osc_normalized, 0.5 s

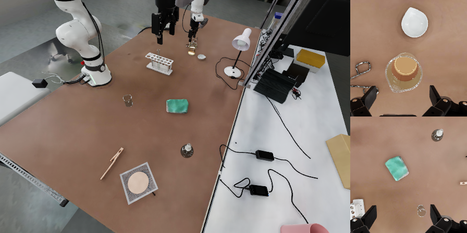R 556 -567 468, 2 1 -100, -6 -100 -1, 89. L 433 171 126, 0 0 -100, -4 -100 0, 89. Camera 828 -1091 760, -20 55 -81, 90 44 7

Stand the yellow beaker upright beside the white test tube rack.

[0.000, 0.000, 0.000, 0.000, 0.000, 0.000, -1.00, 0.093, -0.006, -0.089, 0.000, 0.000, 0.000, -0.99]
